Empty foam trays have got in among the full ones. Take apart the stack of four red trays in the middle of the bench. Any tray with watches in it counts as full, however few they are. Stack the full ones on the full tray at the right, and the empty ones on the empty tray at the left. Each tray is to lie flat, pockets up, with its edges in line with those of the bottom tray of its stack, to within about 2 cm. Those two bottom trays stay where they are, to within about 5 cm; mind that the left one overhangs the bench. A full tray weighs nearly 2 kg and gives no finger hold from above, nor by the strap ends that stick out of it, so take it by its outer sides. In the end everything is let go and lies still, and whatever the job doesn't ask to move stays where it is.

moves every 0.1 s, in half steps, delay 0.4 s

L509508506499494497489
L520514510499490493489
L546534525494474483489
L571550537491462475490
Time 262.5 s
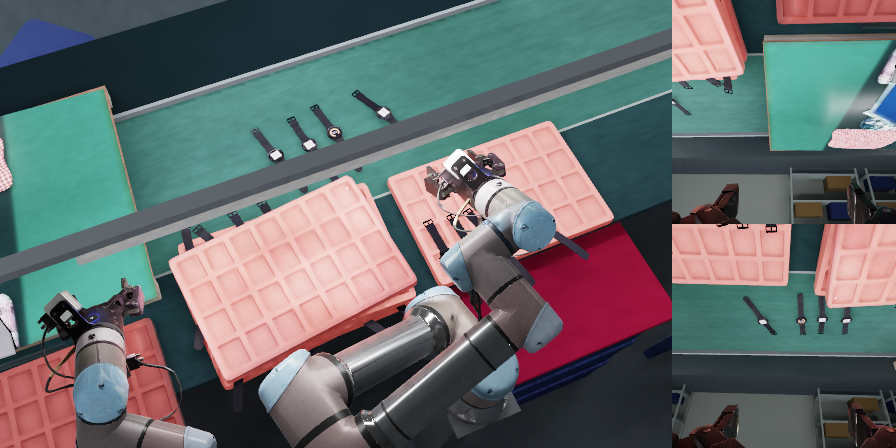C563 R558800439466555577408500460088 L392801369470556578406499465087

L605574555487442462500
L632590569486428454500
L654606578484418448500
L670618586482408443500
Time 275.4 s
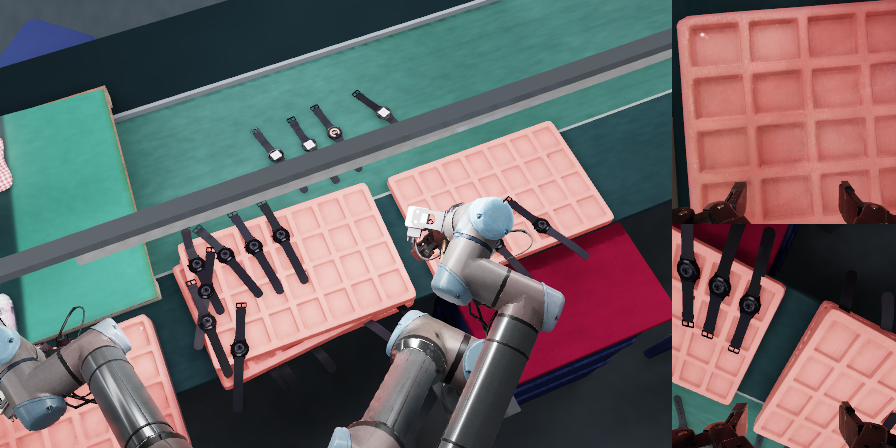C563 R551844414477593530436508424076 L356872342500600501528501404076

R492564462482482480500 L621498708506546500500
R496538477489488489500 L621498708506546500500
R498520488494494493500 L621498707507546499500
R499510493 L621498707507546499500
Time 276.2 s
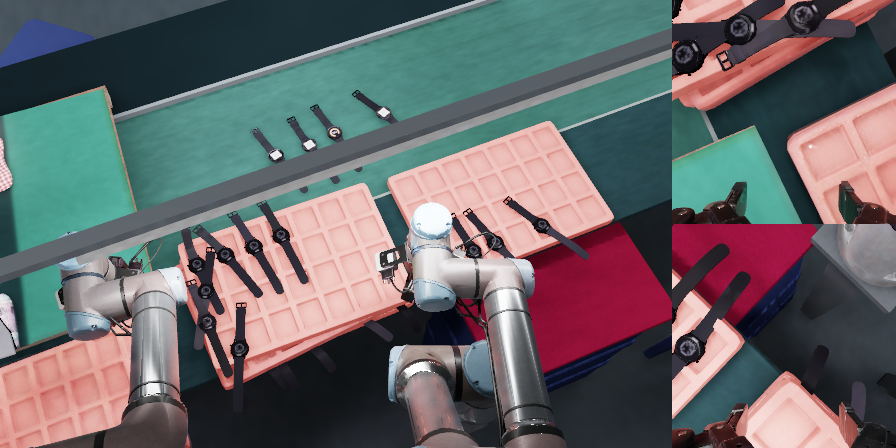C563 R548871399500600501459500409076 L385871393501600506488506401076

L581500636504530500500
L563500605504524500500
L542498567503516499500
L527498541503510499500
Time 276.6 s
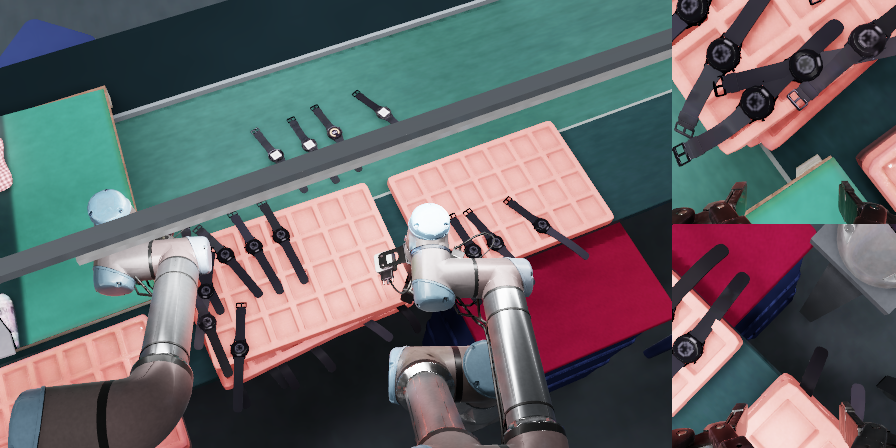C563 R548871399500600500459500409076 L397871414503600508471508405076

L515498521
L508498512
L506498507
L504498506
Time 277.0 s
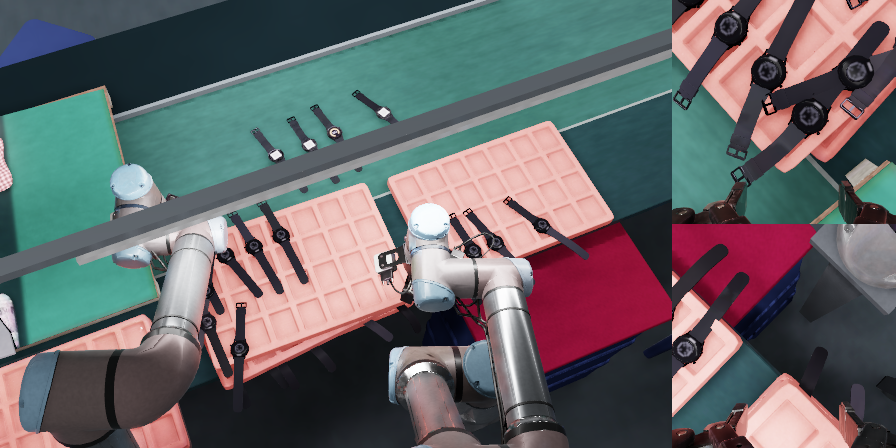C563 R548871399500600500459500409076 L405871428504600509461510409076

L503498503
hold
hold
hold
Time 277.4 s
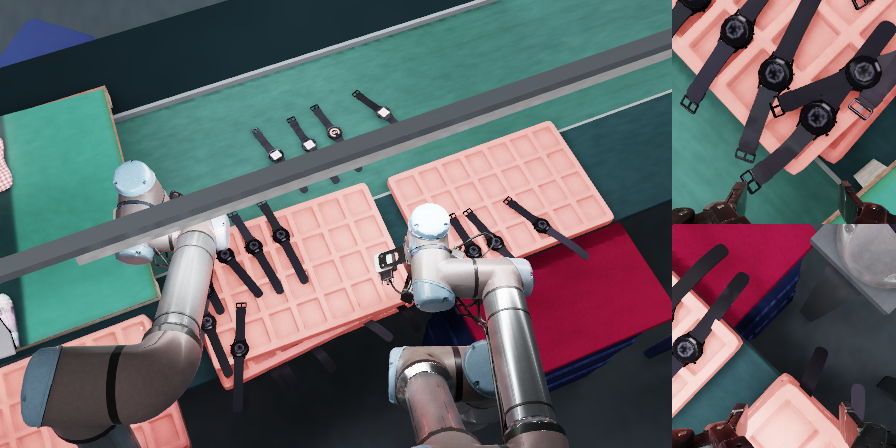C563 R548871399500600500459500409076 L406871429504599509460510409076

hold
R500512500 L500512500
R502526501 L501524498
R502562501502500501500 L499560497501500503500
R502594501 L500592496
R502606501 L499604497
R500610500 L499606497
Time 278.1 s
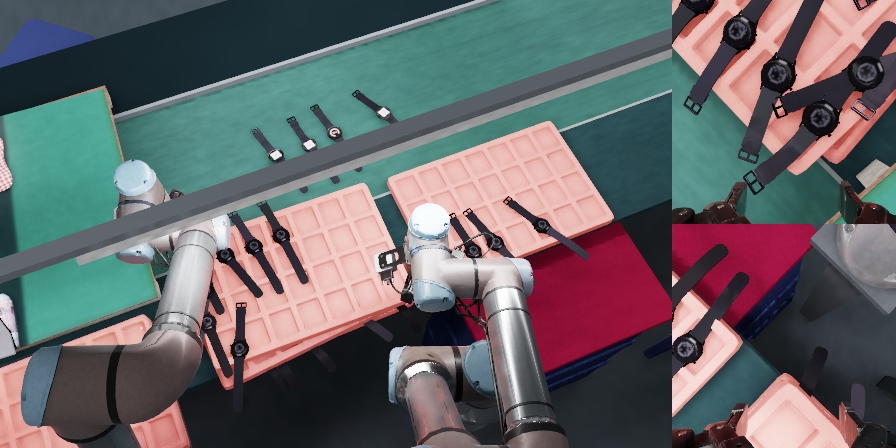C563 R548871399500600500459500409076 L407871430504599510460511409076

R500592500 L499590497
R500576500 L500572496
R501550498 L500550496
R501532498 L500532496
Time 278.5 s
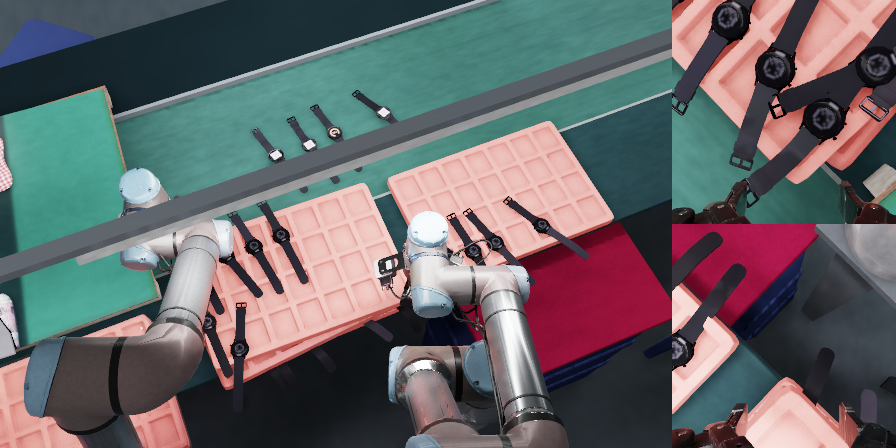C563 R548881399500600501459501409076 L407879430503599510459511409076

R501518498 L499518497
R500508500 L499510497
R500504500 L499506497
L499504497
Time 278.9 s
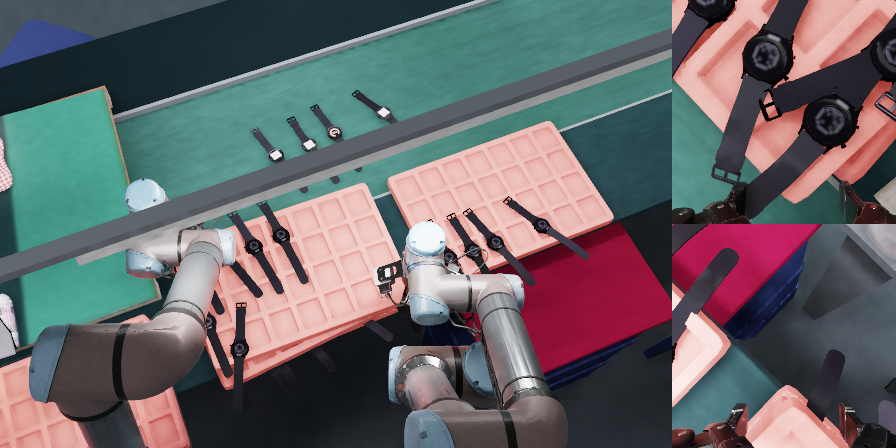C563 R548891399500600501459501409076 L407889430503599511459511409076

hold
hold
hold
hold
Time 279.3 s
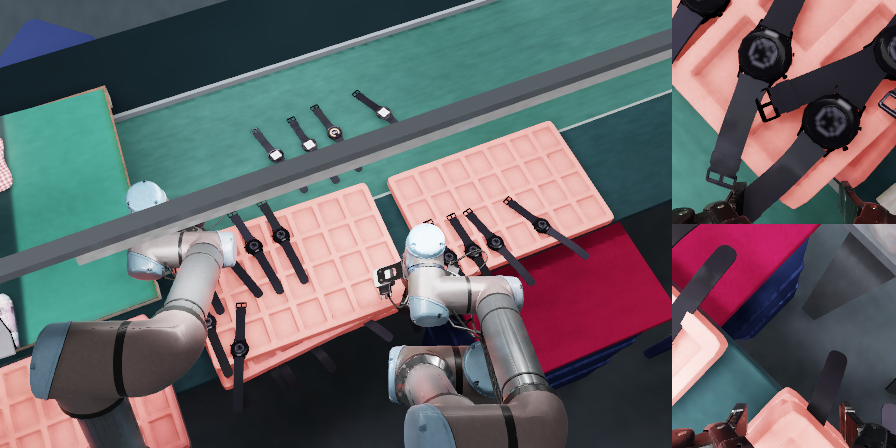C563 R548892399500600501459501409076 L407890430503599510459511409076

hold
R500500500502500501460 L500498500500498500460
R500500500502500501460 L500498500500500500460
R500500500502500501460 L500498500500500500460
hold
R500500500500500500460 L499498502500500500460
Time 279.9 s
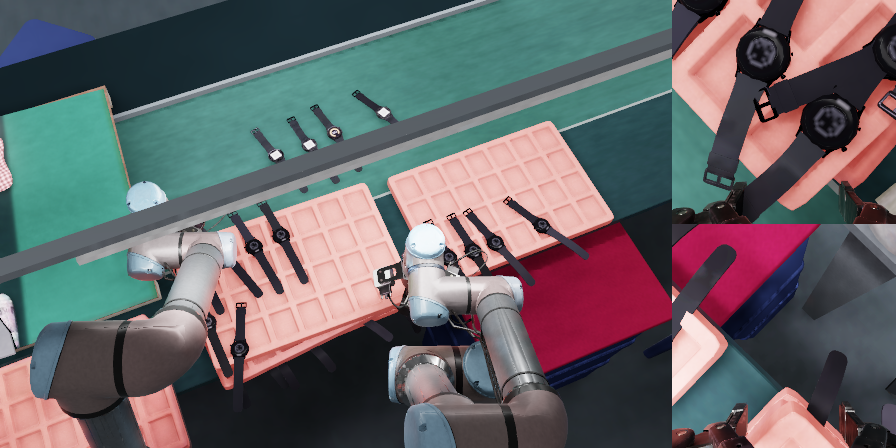C563 R548892399500600501459501409076 L407890430503599510459511409076

R498502499500500500460 L500500500500500500460
R498502499499500502460 L502500501501500498460
R498502499499500502460 L502500501501500498460
R498496499499500502460 L502494501501500498460
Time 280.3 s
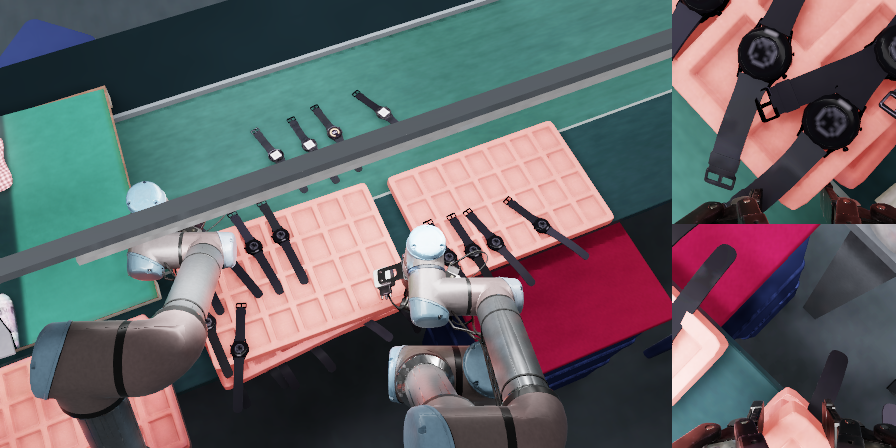C563 R548892399500600502459501409050 L406890430503599510460510409047

R498488499 L502488501
R498472499 L504472502
R498456499 L504456502
R498442504 L503442503
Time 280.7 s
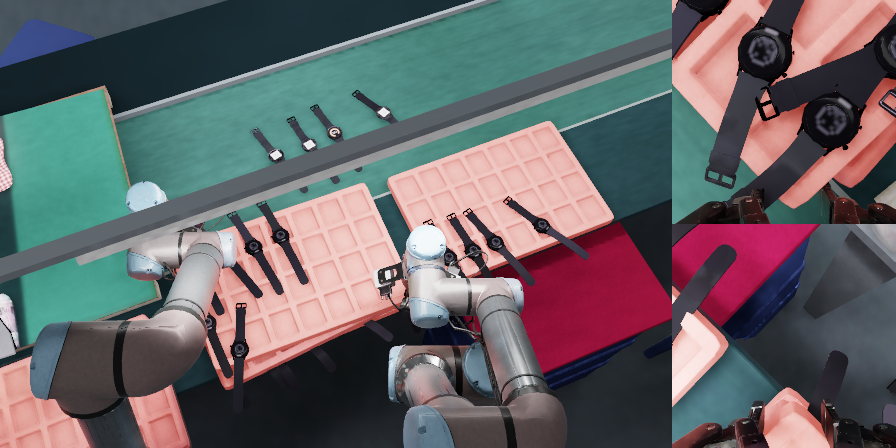C563 R548892399499600502459501409049 L406890430503599510460510409045

R498436504 L503434503
R498442504 L503442503
R498452504 L503450503
R498466504 L503466503
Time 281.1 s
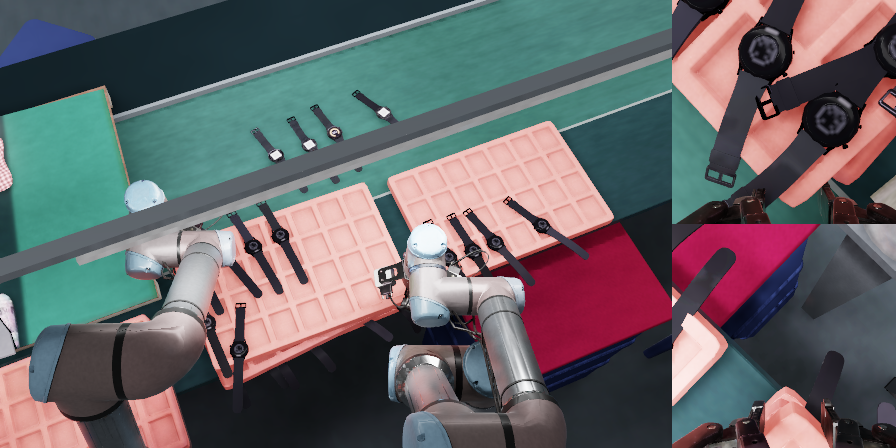C563 R548889399499600501459501409049 L406887429503599510460510409044

R497478503 L503478503
R497486503 L505486504
R497492501 L505492504
R497494501 L505494504
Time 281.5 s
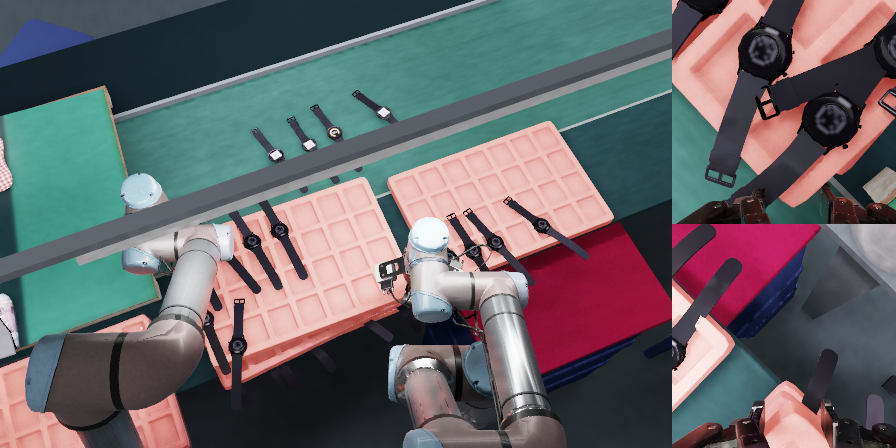C563 R548882399499600501459501409049 L406881429503599510460510409044

R497496501 L505496504
R498496504 L505496504
R498496504 L505496504
R498496504 L505496504
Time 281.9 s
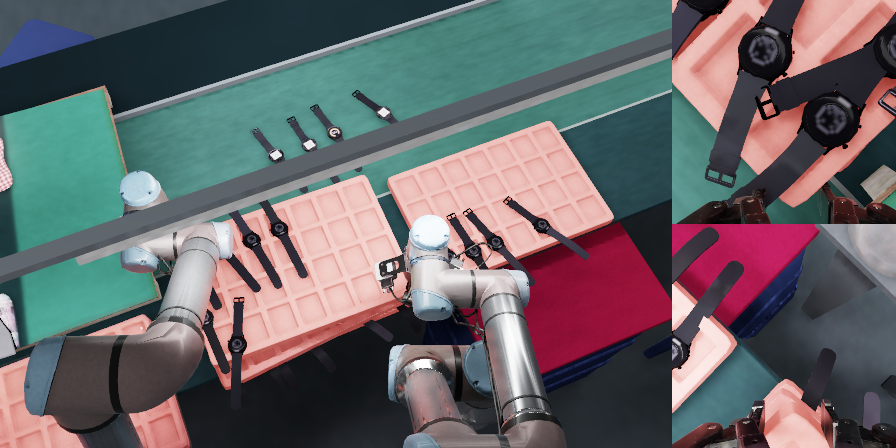C563 R548881399499600501459501409049 L406880429503599510460510409044

R498496504 L505496504
R498498504 L503496503
R497498503 L503496503
R497498501 L505496504
R497498501 L505496504
R508498507 L514496508
R519498512 L525496512
R550498525 L555498524
R576498535 L583500536
R615500553 L621502553
R646500566 L652504566
R672502576498498499490 L678504578
R688500585 L695504583
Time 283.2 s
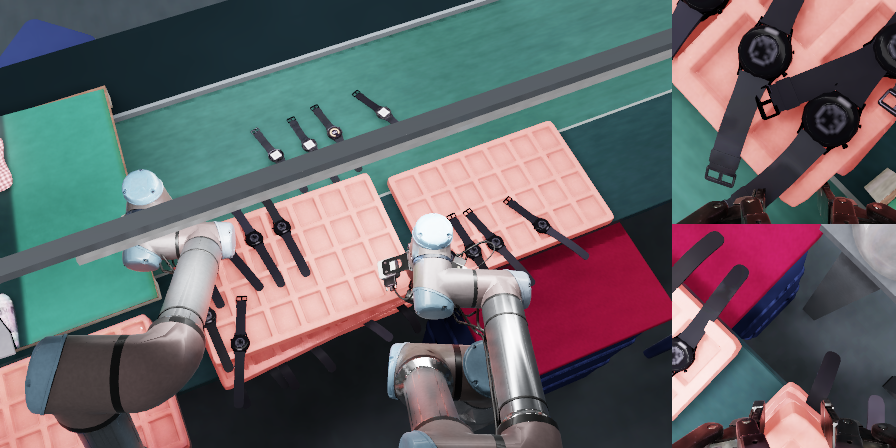C563 R552881401499600501459501409048 L410879431503599510460510409044

R697500588 L704504587
R704500589 L709504587500500500490
R705502590 L712504588
R708502589 L712504588
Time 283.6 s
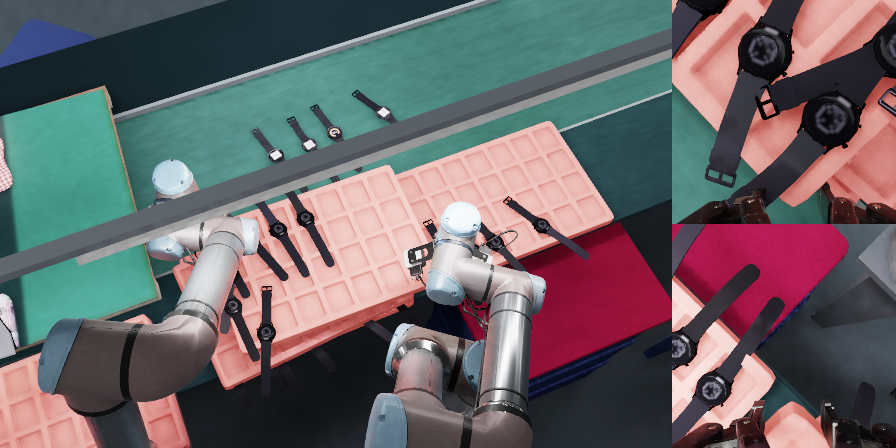C563 R567881408499600501459501409048 L424880437503599510460510409044

R708502589 L714504589499498497490
R707504590 L714504589
R707504590 L714504589
R707504590 L712506588
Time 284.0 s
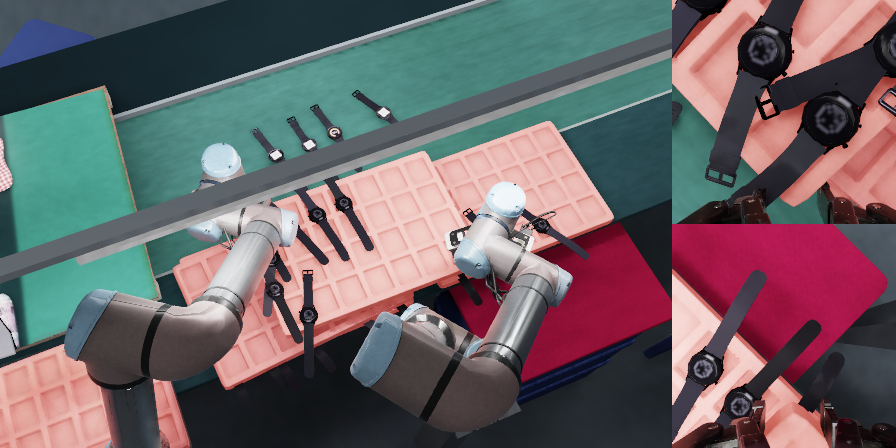C563 R590881419500600501460500408048 L448880448503599510460510409044

R707504590 L713506586
R707504590 L713506586
R706504592500498500490 L713504586
R706504592 L713504586
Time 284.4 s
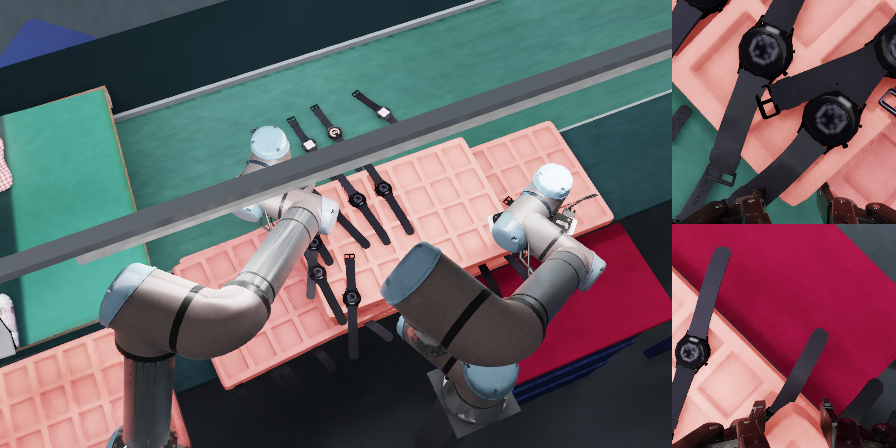C563 R618881431500600501460500408048 L476881460503600509461510408043

R706506592 L713504586
R706506592 L713504586500500500460
R694520585 L702518582501500498460
R683532581 L692532575499500497460
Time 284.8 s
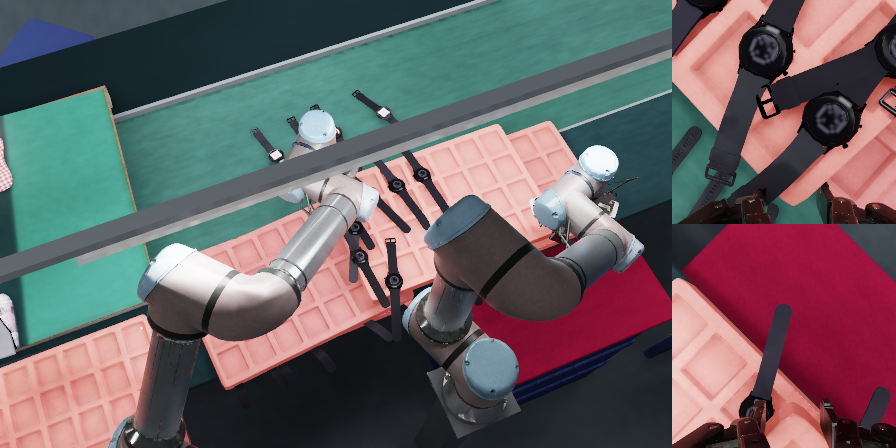C563 R643882442500600501460500408047 L500882471503600509461510408042

R639554563 L648554556
R599574544 L607572539
R560572528 L567570521
R532564517 L541562510
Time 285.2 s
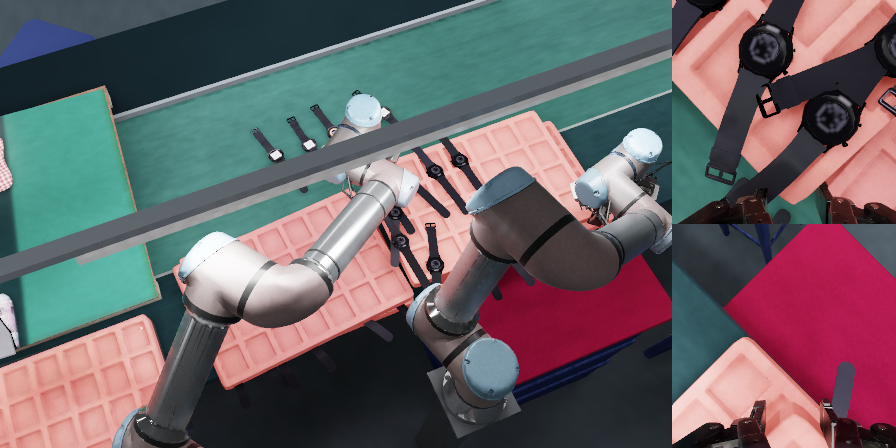C563 R665882451500600501461501408047 L522883480503600509461510408041

R516550509 L526548506
R507540505 L518538503
R503528503 L514524502
R499520502 L511514500
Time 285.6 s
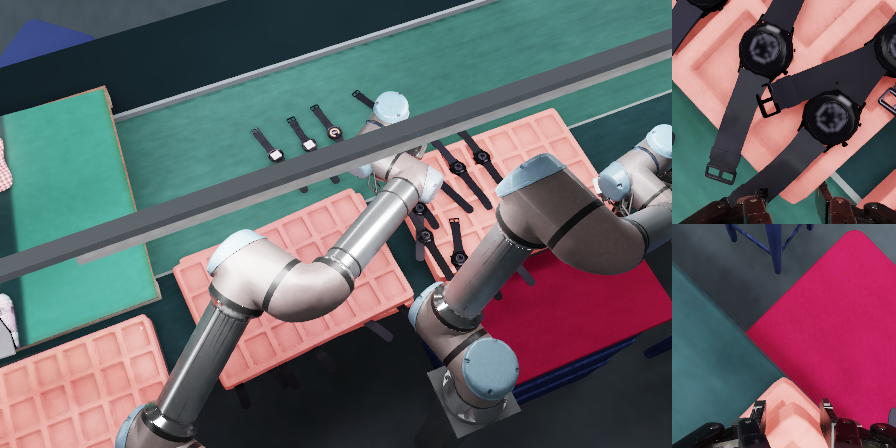C563 R679890457500600501461500408047 L535890486503600509462509408040

R497512501 L509508499
R500500500 L500500500
R500500500
hold
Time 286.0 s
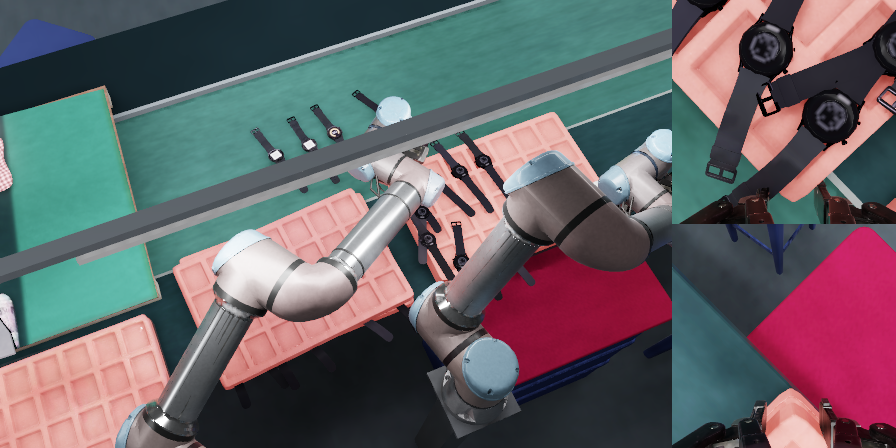C563 R680894458500600501461501408046 L537895486503600509462509408039

hold
hold
hold
hold
